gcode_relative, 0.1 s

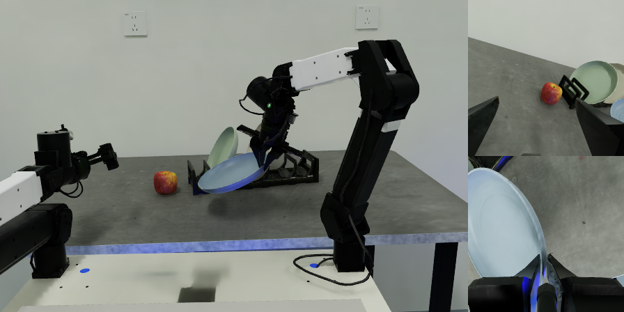R 238 -143 143, 37 19 -91, -40 -85 -34, 6. L 237 261 167, 97 -19 -12, -14 -93 33, 88. Camera -827 -90 467, 96 2 -27, 1 -100 -3

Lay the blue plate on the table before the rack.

T1 G91 G1 X-1.1 Y13.7 Z-8.4 A2.2 B1.0 C0.2 S0.0
